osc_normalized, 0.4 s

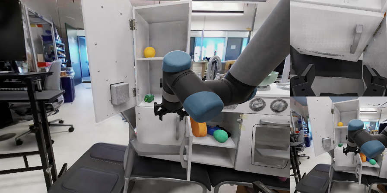R 710 136 175, 53 -23 -82, -41 -91 0, 69. Camera 212 401 415, 92 -29 -25, -30 -95 -3

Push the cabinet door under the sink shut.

[-0.034, -0.124, -0.042, 0.000, 0.000, 0.000, -0.63]
